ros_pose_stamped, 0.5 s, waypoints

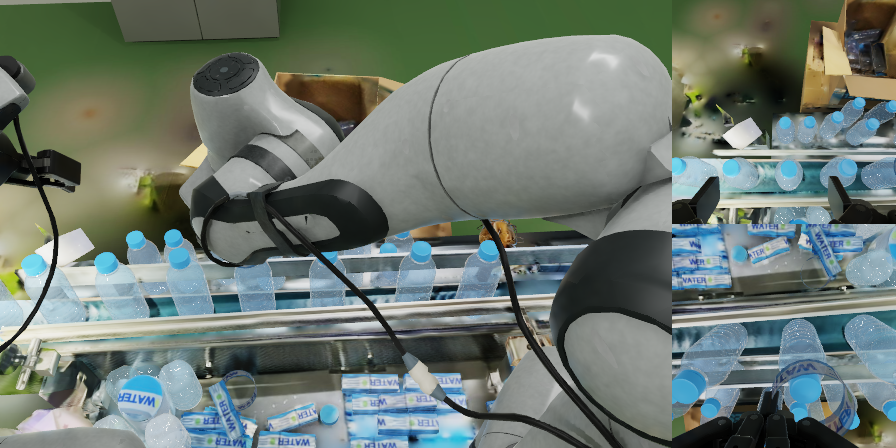R 373 33 316, 12 -1 -99, 7 100 0, 1. L 347 303 490, 47 2 -88, 0 -100 -2, 90. Camera -127 -49 1002, 61 -3 -79, -5 -100 0
right_pose: {position: {x: 0.3733, y: 0.0335, z: 0.3162}, orientation: {x: 0.033, y: 0.998, z: -0.003, w: 0.058}}
right_gripper: {position: 0.0015}
left_pose: {position: {x: 0.3470, y: 0.3032, z: 0.4903}, orientation: {x: -0.970, y: 0.002, z: -0.243, w: 0.011}}
left_gripper: {position: 0.0896}

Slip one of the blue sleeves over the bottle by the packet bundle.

right_pose: {position: {x: 0.3773, y: 0.0309, z: 0.2644}, orientation: {x: 0.031, y: 0.998, z: -0.005, w: 0.057}}
right_gripper: {position: 0.0004}
